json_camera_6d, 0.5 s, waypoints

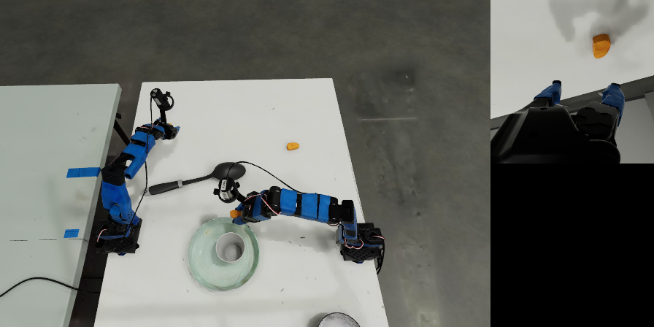R -17 138 748, -51 33 79, 17 -86 47, 23. L -242 -122 937, 22 -23 95, -89 -45 10, 55. Camera 844, -1 -47 -88
{"right": {"position": [-0.017, 0.138, 0.748], "rotation": [-0.841, -0.379, -0.386, 0.172, -0.864, 0.474], "gripper": 0.023}, "left": {"position": [-0.242, -0.122, 0.937], "rotation": [-0.402, 0.865, 0.300, -0.889, -0.447, 0.098], "gripper": 0.055}}

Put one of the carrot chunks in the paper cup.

{"right": {"position": [-0.015, 0.192, 0.707], "rotation": [-0.857, -0.223, -0.464, -0.031, -0.878, 0.478], "gripper": 0.000}, "left": {"position": [-0.278, -0.137, 0.952], "rotation": [-0.341, 0.905, 0.254, -0.930, -0.364, 0.052], "gripper": 0.053}}
